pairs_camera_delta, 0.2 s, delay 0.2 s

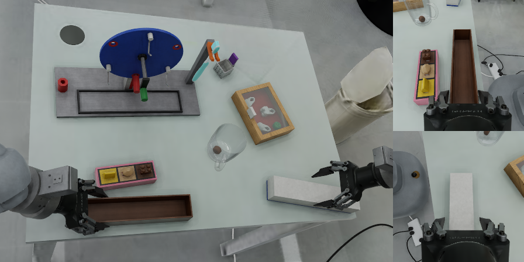R 295 148 1002, -61 32 72, 6 -89 45, 72. L -190 170 849, 38 32 87, 12 91 -39, 61. Camera 880, 31 -42 -86

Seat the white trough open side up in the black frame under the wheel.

R: position x=-13 y=+10 z=+19 rotation rx=-0.3 ry=-0.1 rz=+0.1 grip=+1 | L: position x=+0 y=+0 z=+0 rotation rx=+0.1 ry=+0.1 rz=+0.0 grip=+3
